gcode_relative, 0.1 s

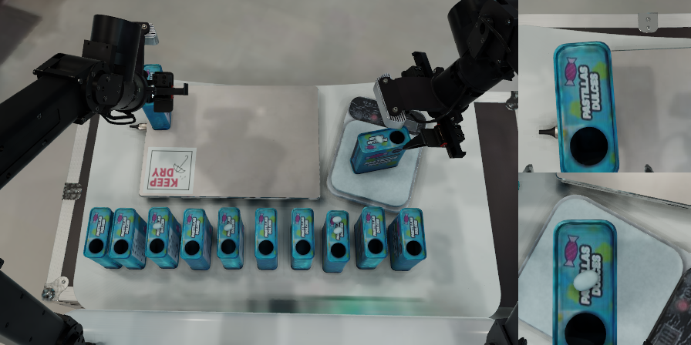R 351 -189 151, -10 41 -90, 98 21 -2, 55. L 411 228 151, 46 -1 -89, -1 -100 0, 51. Camera 0 1 872, 36 5 -93, 3 -100 -4

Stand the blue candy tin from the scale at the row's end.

T1 G91 G1 X0.0 Y0.0 Z0.0 A0.0 B0.0 C0.0 S55.4
T2 G91 G1 X-0.2 Y-0.7 Z0.0 A0.0 B0.0 C0.0 S50.7
